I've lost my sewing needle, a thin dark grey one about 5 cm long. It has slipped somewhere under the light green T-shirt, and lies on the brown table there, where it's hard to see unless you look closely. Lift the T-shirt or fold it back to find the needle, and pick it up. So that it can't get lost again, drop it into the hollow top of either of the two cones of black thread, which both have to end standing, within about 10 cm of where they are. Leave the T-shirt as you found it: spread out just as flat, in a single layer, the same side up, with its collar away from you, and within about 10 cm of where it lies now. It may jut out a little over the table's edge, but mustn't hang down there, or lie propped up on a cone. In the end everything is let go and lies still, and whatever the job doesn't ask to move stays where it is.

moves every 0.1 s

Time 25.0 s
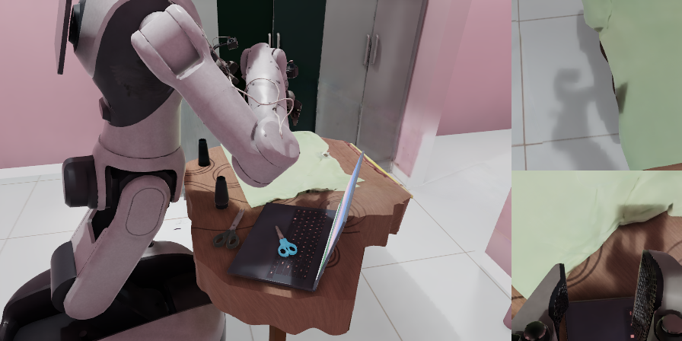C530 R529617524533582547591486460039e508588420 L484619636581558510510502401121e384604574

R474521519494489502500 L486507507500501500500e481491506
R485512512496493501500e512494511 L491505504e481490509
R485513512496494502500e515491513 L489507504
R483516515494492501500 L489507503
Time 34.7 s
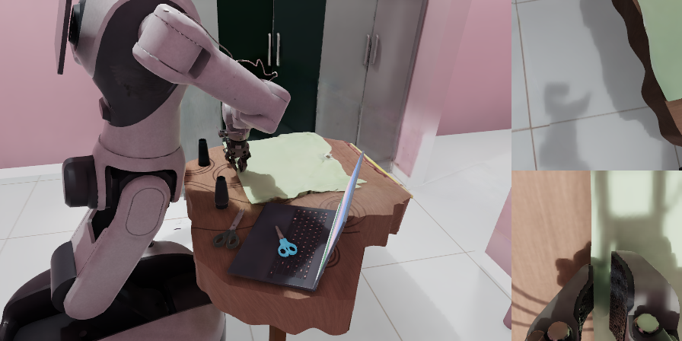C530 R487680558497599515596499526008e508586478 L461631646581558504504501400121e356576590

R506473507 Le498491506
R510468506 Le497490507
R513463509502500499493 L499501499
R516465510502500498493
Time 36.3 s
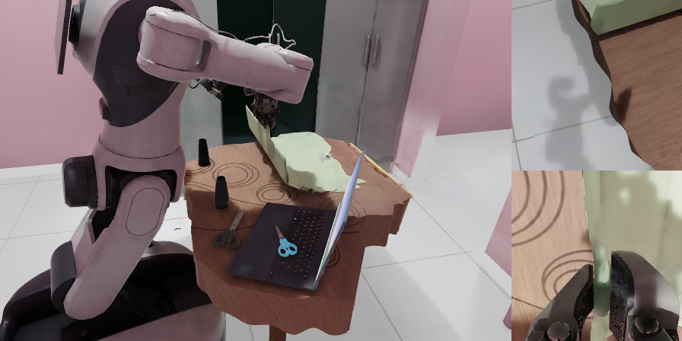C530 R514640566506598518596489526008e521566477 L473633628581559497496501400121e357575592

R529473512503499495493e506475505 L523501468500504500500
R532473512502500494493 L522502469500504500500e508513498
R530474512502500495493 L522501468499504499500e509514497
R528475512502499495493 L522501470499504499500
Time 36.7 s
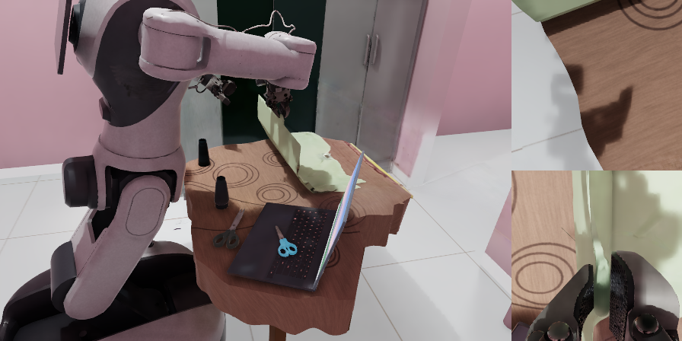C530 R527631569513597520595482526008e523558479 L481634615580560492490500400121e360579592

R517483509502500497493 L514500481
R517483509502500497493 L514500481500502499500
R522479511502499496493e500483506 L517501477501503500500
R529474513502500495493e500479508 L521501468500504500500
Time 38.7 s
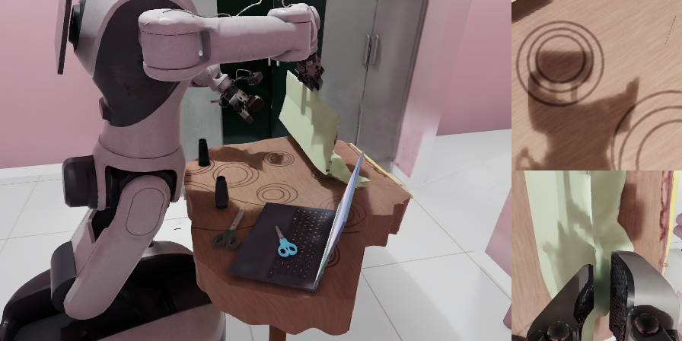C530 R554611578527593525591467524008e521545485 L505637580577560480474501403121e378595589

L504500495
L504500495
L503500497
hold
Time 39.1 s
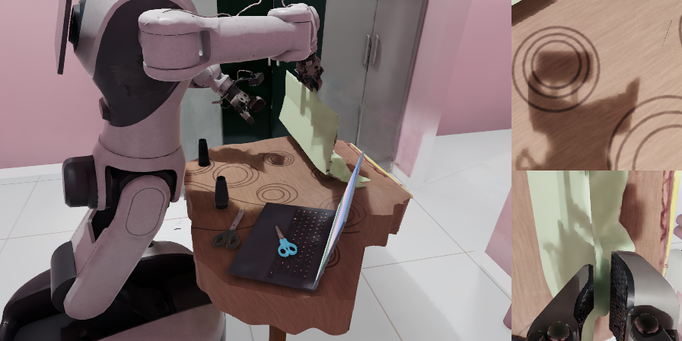C530 R554611578527593525591467525008e521545485 L506637579577560480474501403121e379596589

hold
hold
hold
hold
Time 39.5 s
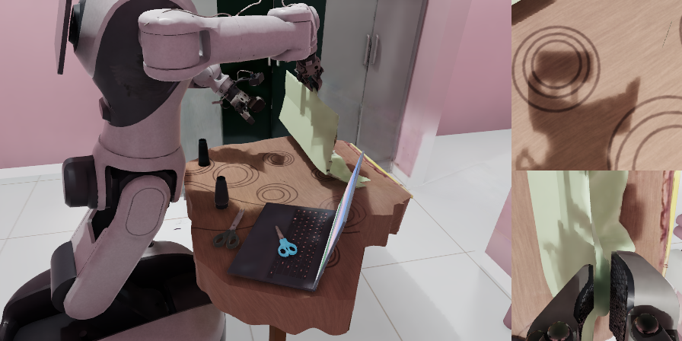C530 R554611578527593525591467525008e521544485 L506637579577560480474501403121e380596589

hold
L504507494502502505460
L508514488504504510460
L515518481506506512460
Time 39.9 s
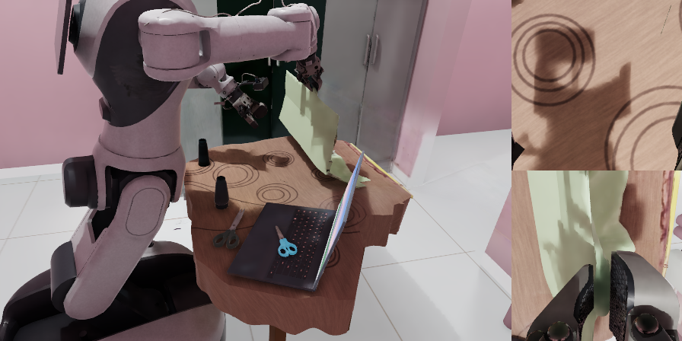C530 R554611578527593525591467525008e521544485 L508642576570568480471502404084e385598590

L517521478507507513460
L512512484504504508460
L513512484504504508470
L514521482506506513485
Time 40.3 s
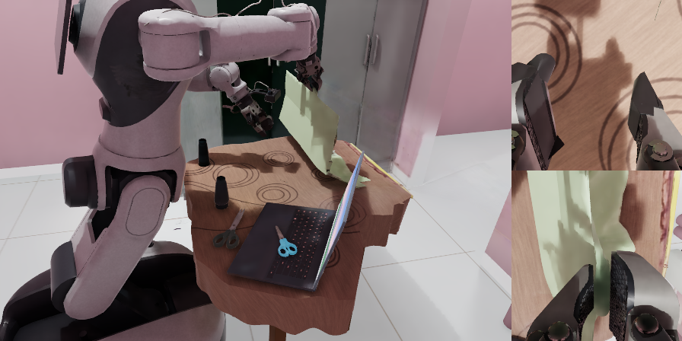C530 R554611578527593525591467525008e521544485 L512650569557580482464504407037e398601589

L512513484503505508495
L513512485504504508500
L513520482507505513500
L512512482504505508500
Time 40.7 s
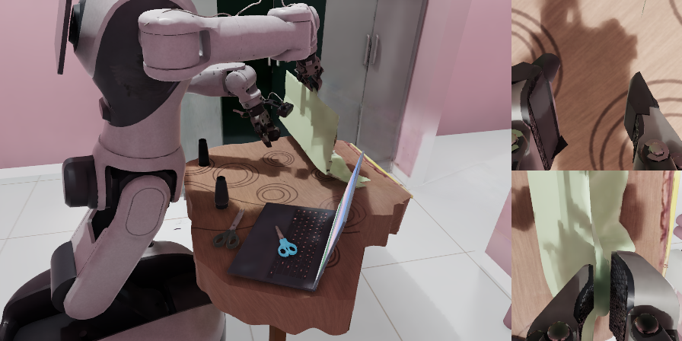C530 R554611578527593525591467525008e521544485 L517656563543589484457505410034e413603586

L513512484504505508500
L512521483506505513500
L512512483504504509500
L512512484504505509500
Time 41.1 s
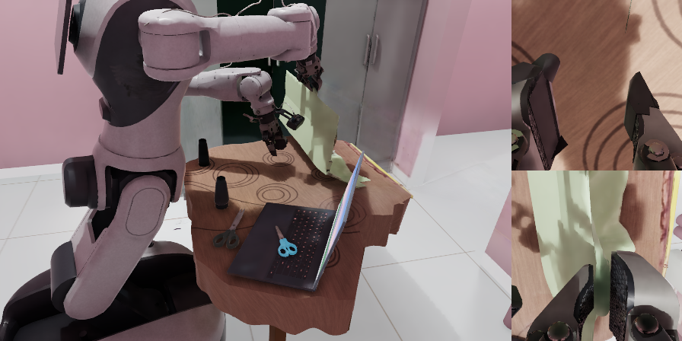C530 R554611578527593525591467525008e521544485 L521663557529595488451504413034e427603581

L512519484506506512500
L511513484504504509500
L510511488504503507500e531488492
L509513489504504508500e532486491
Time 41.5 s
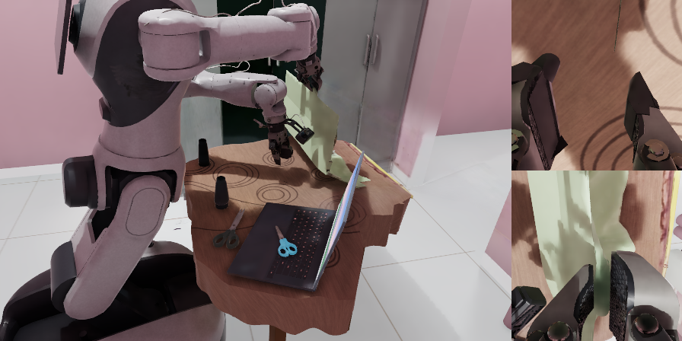C530 R554611578527593525591467525008e521544485 L525669552516599493446502416034e440599576

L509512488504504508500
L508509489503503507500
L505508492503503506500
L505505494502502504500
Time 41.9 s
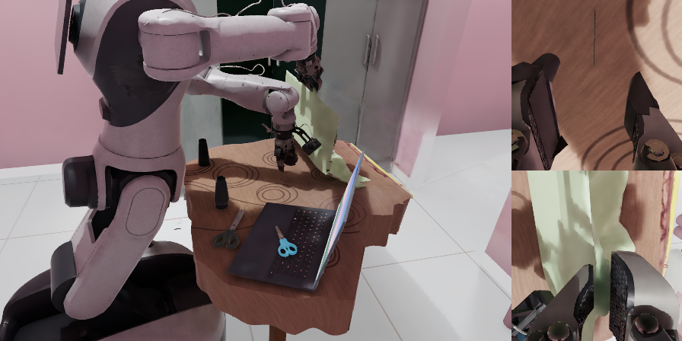C530 R554611578527593525591467525008e521544485 L528673548506600496442501418034e450594570

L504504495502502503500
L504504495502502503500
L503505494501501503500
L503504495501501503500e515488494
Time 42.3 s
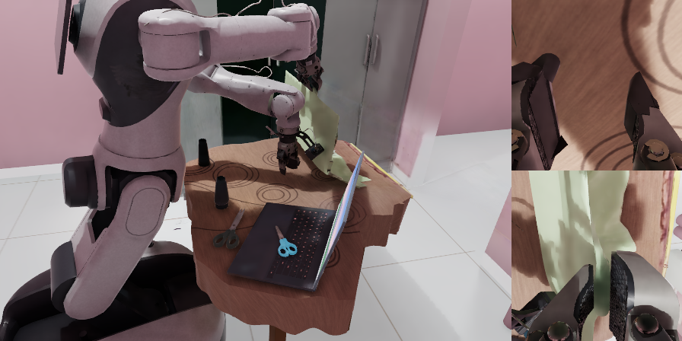C530 R554611578527593525591467525008e521544485 L529675546502600498441499419034e455591566

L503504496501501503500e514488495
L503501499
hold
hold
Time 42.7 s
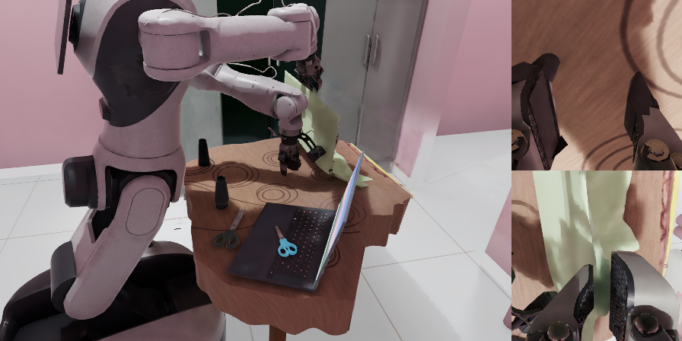C530 R554611578527593525591467525008e521544485 L530676546500600499441499420034e458588565

hold
hold
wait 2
L506501504502507497466
L513501508504513494466
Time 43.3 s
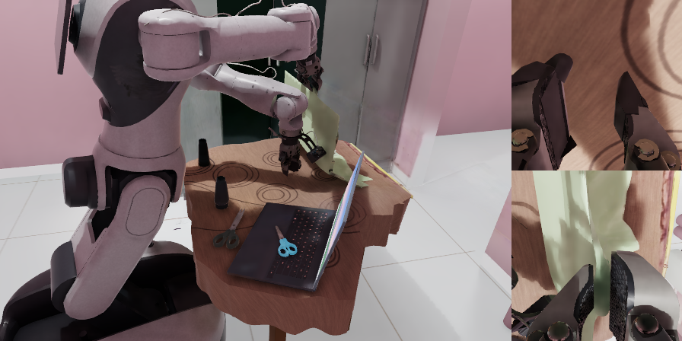C530 R554611578527593525591467525008e521544485 L531676546503600500435502424012e458588566

L516501511506515493478
L516501512506515493500
L515502512506515493500
L515502513506514493500
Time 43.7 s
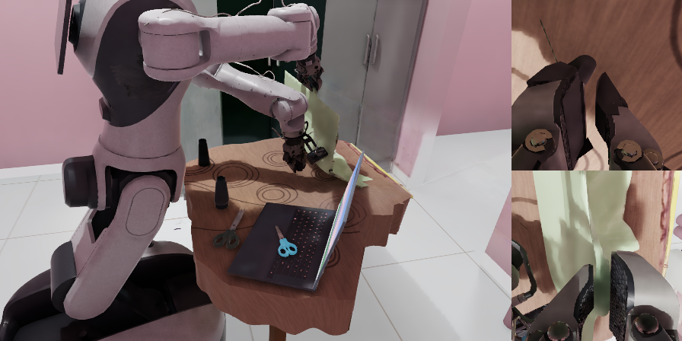C530 R554611578527593525591467525008e521544485 L538676550514599506421515440000e459587567

L515502511505515493500
L516501511505515493500
L515502513506515493500
L516502512506515493500
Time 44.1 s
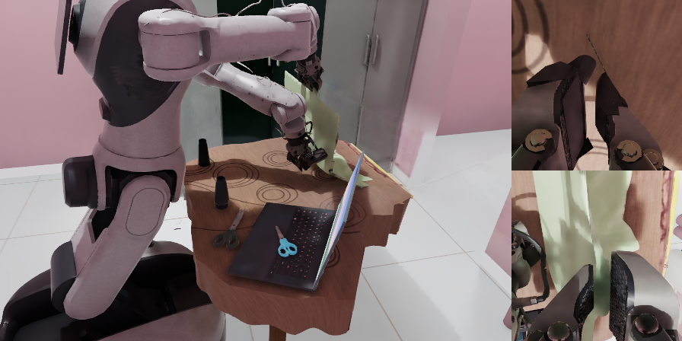C530 R554611578527593525591467525008e521544485 L544677553525596509412527460000e460586570

L512505511505512494500
L509506509504509495500
L504510506502504498500
L501510504
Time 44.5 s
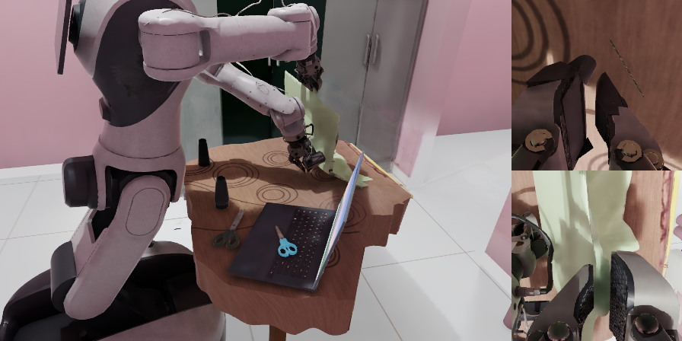C530 R554611578527593525591467525008e521544485 L547680556531595510410533471000e460585570

L501508501
L501504500
L501504501
L501506501
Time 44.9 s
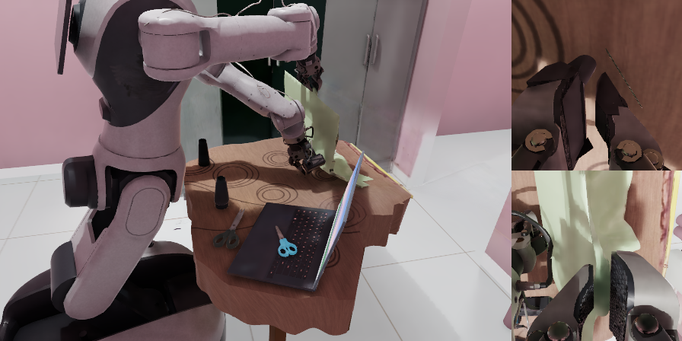C530 R554611578527593525591467525008e521544485 L547683556531595510410533471000e461585567

L500505500
L500503500
L501503500
L501504501
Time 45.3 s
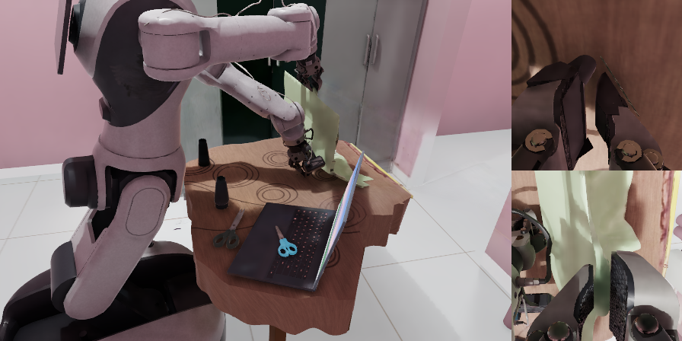C530 R554611578527593525591467525008e521544485 L547684556531595510410532471000e462584565

L501503501
hold
hold
hold
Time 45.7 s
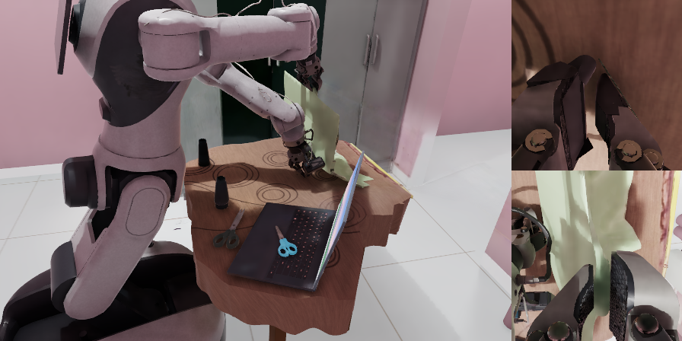C530 R554611578527593525591467525008e521544485 L547685556531595510410533471000e462584564

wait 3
L500501500
L500502500
hold
hold
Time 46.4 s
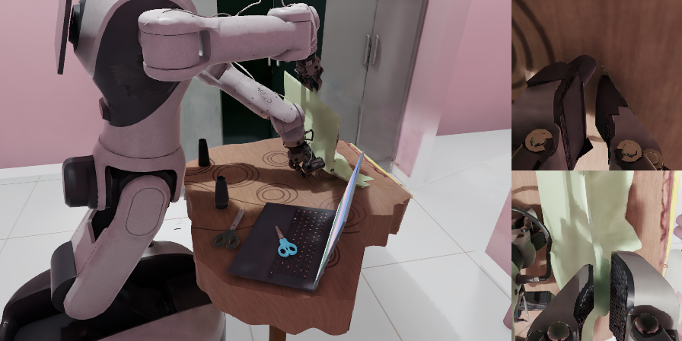C530 R554611578527593525591467525008e521544485 L547685556531594510410533471000e463584563

hold
hold
L500501500
L500502500
L499502500
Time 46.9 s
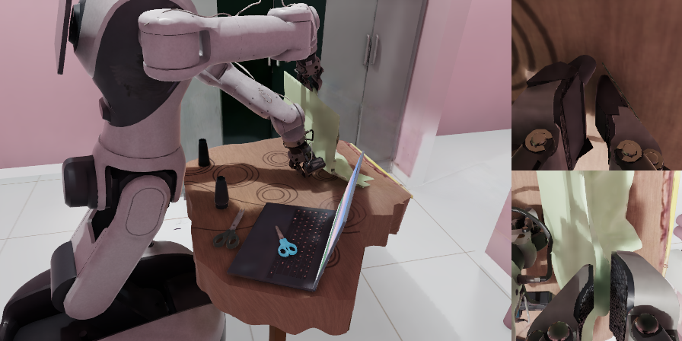C530 R554611578527593525591467525008e521544485 L547685556532594510410533471000e463584562

L499502500
L498502500
L498502500
L498502500
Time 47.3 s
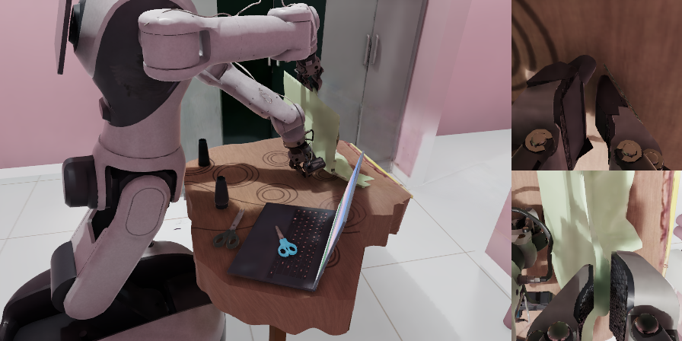C530 R554611578527593525591467525008e521544485 L547685556532594510410533471000e463584563

L498502500
L498502500
L498502500
L498502500
L498502500
L498502500
L498502500
L498502500
L492501499
L486501497
L485501495
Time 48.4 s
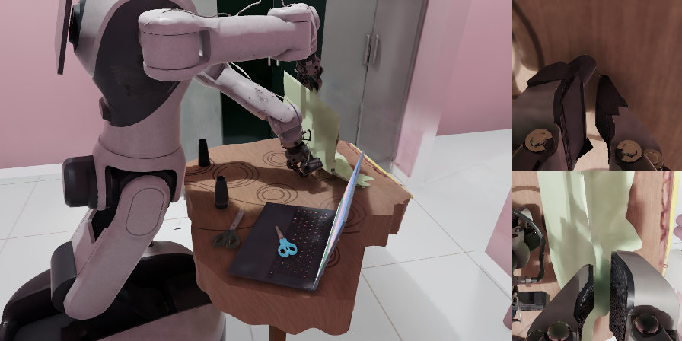C530 R554611578527593525591467525008e521544485 L544685556531594511410533471000e460586567

L485501493
L485501494
L485501494
L485501494
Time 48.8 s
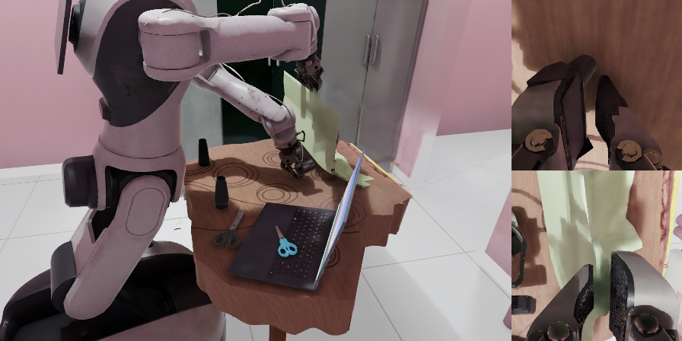C530 R554611578527593525591467525008e521544485 L539685554532594511410533471000e455590573

L484501494
L484501495
L485501495
L485501494
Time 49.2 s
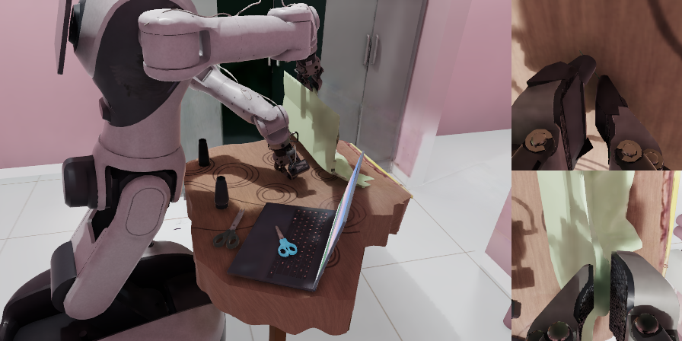C530 R554611578527593525591467525008e521544485 L533685552532594510410533471000e450593577

L484501494
L484501494
L485501495
L490496496498501505500
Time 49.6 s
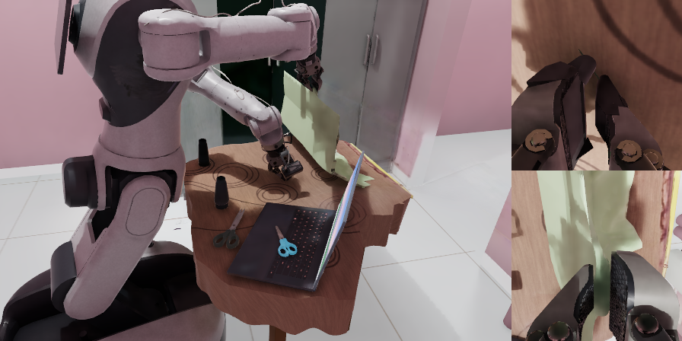C530 R554611578527593525591467525008e521544485 L527685550530595510410532471000e447594579

L495491497496501511500
L502485498495500515500
L506480497494499516500
L506481497495499514500
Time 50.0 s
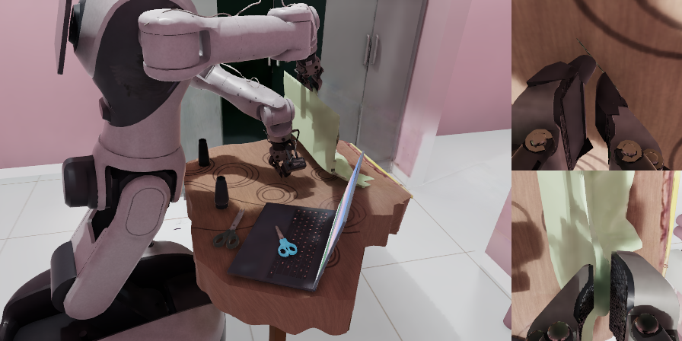C530 R554611578527593525591467525008e521544485 L525681548511599503405511471000e452591576

L505483499496499513500
L504490499498499507500
L505495500
hold
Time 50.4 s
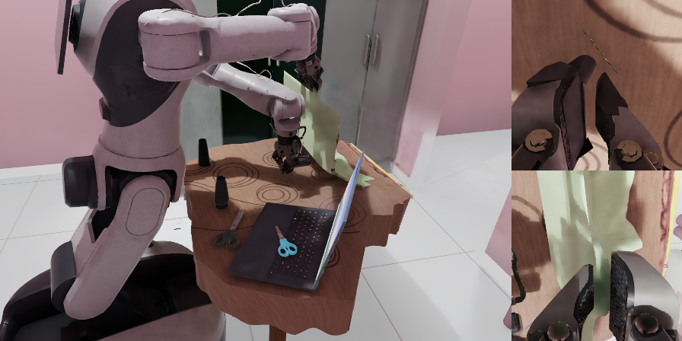C530 R554611578527593525591467525008e521544485 L526677548500600500405500470000e458587572

hold
L501501499500493500520
L502503498500487500520
L500505496499485500516
L499506496499484500500
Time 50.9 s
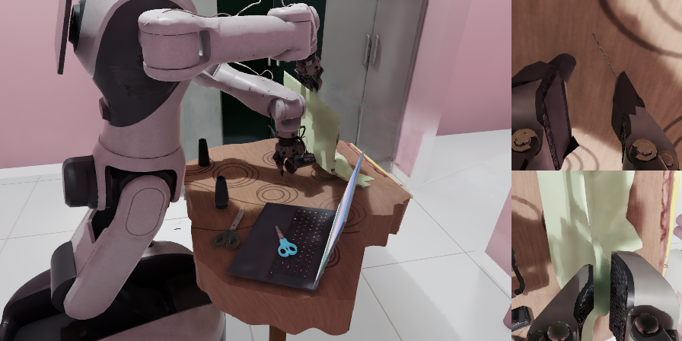C530 R554611578527593525591467525008e521544485 L527678548501600500412501453019e458588570

L499506497499484501500
L499506496499485501500
L500505496500484500500
L499506496500484500500
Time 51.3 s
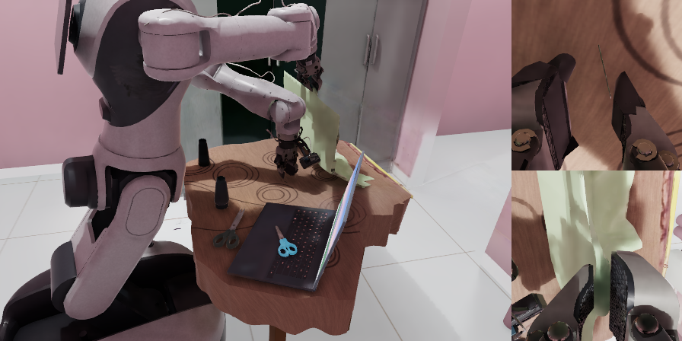C530 R554611578527593525591467525008e521544485 L528680547501600500425501434019e458588567

L499506496499485500500
L499506497499485501500
L499506497499491501500
L500507497
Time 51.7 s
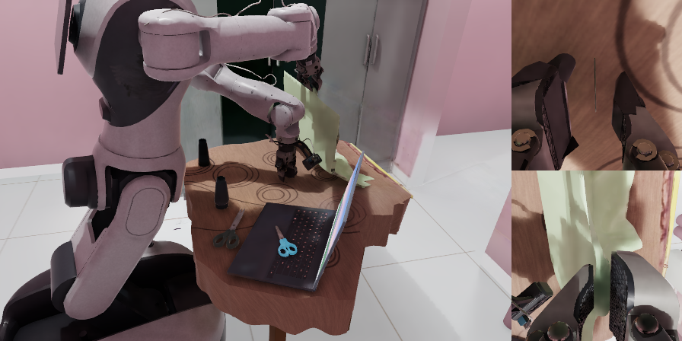C530 R554611578527593525591467525008e521544485 L528683546500600499437499423019e459588564

L501504499
L501502501
L501503500
L501503500
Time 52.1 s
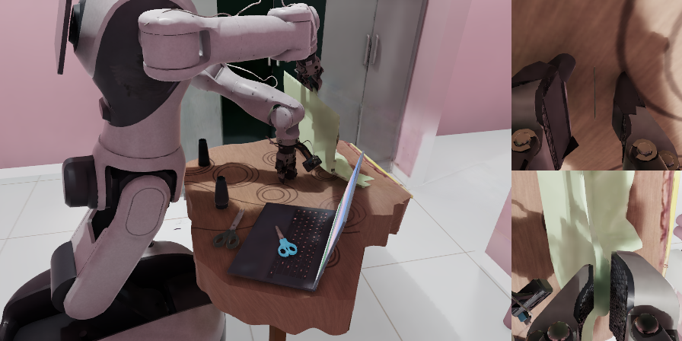C530 R554611578527593525591467525008e521544485 L528685546500600499437499422019e459588563

L501502500
hold
hold
hold
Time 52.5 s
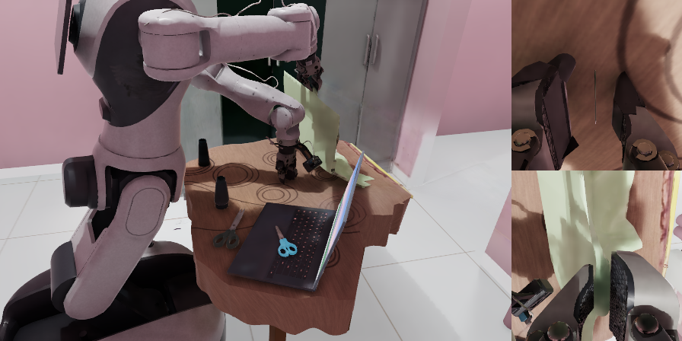C530 R554611578527593525591467525008e521544485 L528685546500600499437499423019e460587562

hold
L500501500500500500480
L500502500500500500480
L499501499500500500490
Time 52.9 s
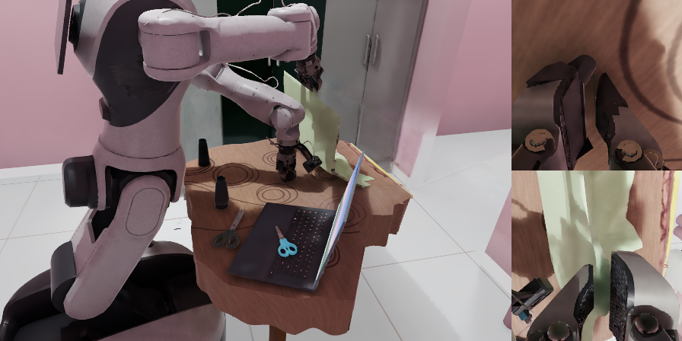C530 R554611578527593525591467525008e521544485 L528685546500600499437499423000e460587562

hold
hold
hold
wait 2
L497488502
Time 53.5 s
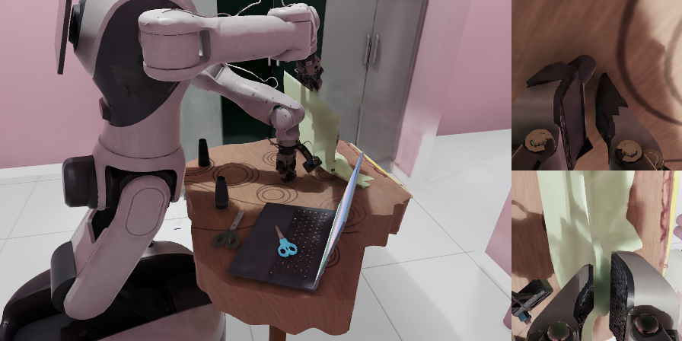C530 R554611578527593525591467525008e521544485 L527684546500600500437500423000e459588564

L495475503
L489468504
L483466505
L488481504
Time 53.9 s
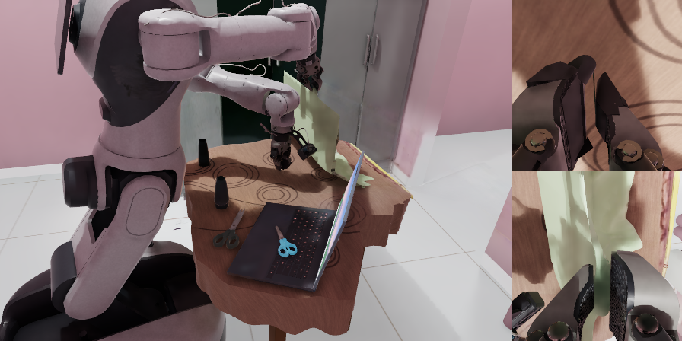C530 R554611578527593525591467525008e521544485 L522673548500600500437500423000e451593573

L497493500
hold
hold
hold
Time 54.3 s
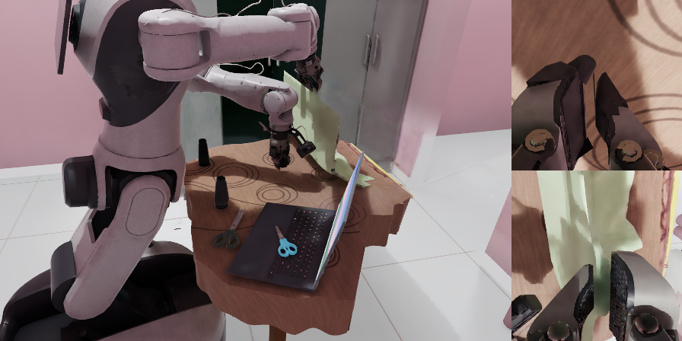C530 R554611578527593525591467525008e521544485 L522672548500600499436500423000e448594576

hold
L492493506497499495500
L482486512495498491500
L472481520493496487500
L468476520491496485500
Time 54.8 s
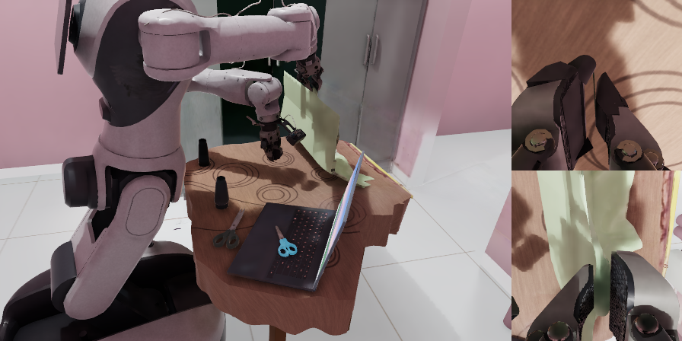C530 R554611578527593525591467525008e521544485 L515666553515599492440502420000e433597587

L465475522491496485500e433495549
L465475522491496484500e433486546
L464476523492497484500
L463477522491497485500
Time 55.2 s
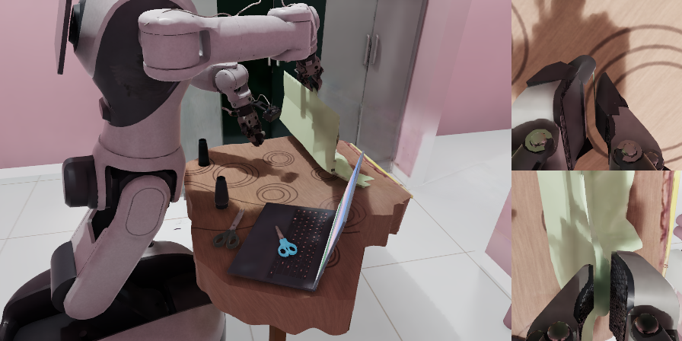C530 R554611578527593525591467525008e521544485 L502655562538590480445505416000e406592603

L465481521492496487500
L467485521493496488500
L473490516495498491500
L472493517495498492500
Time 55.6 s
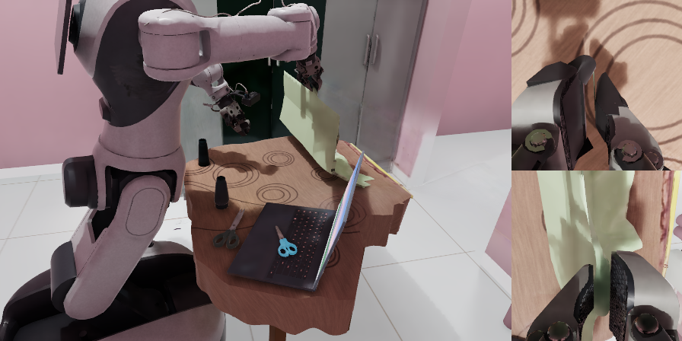C530 R554611578527593525591467525008e521544485 L491649569554580474450505414000e385579611

L471492518494497489500
L472496518495497492500
L470498517495498493500e477462507
L470497518494497490500e481459508
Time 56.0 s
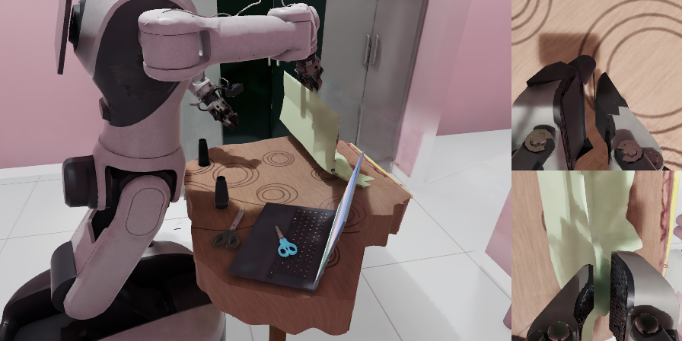C530 R554611578527593525591467525008e521544485 L481645576567567470455505411000e374563615

L470501518495497492500
L468503518495498493500
L468500520494497490500
L469502519495497492500
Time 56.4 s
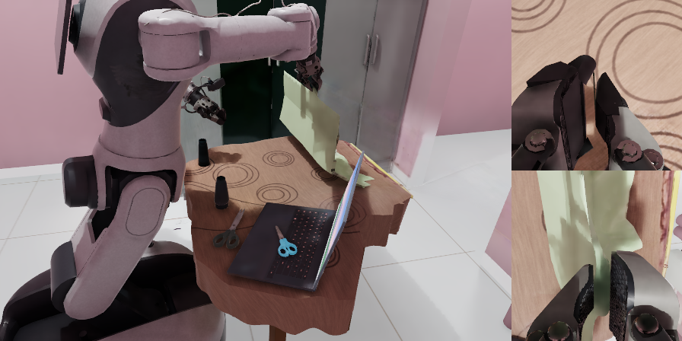C530 R554611578527593525591467525008e521544485 L470644583578554468459504409000e372550618

L469503517495498493500
L473501516495498492500
L474503515496498494500
L480502512497498495500
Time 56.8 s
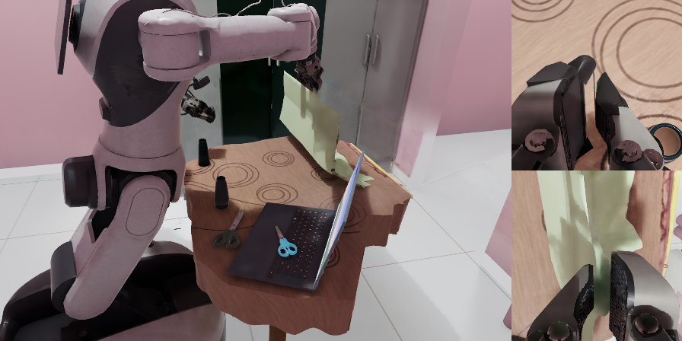C530 R554611578527593525591467525008e521544485 L460643589584542467462503407000e372547619

L484501509497499496500
L487502507498499497500
L489502505498499497500
L491501504498499498500
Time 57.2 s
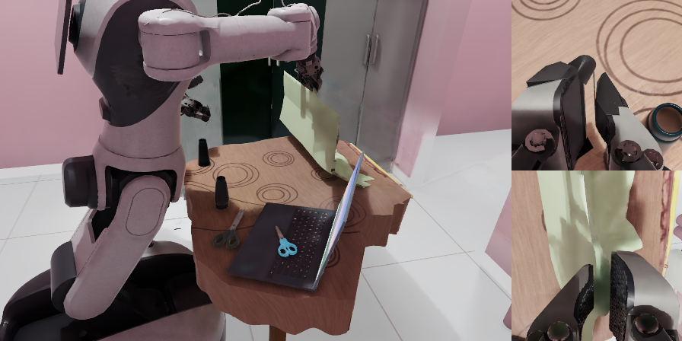C530 R554611578527593525591467525008e521544485 L456643592587537467464502407000e371547618

L492501504498499498500
L493500503
L493501503499500498500
L493500503499500498500
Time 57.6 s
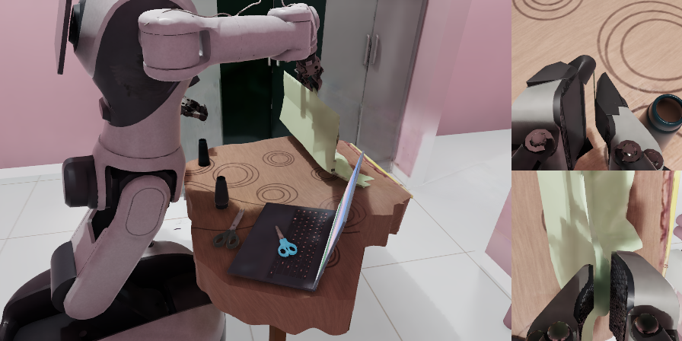C530 R554611578527593525591467525008e521544485 L453643594588533467464501407000e371548618

L495501502
L498501500
hold
hold
L498502490498500496500
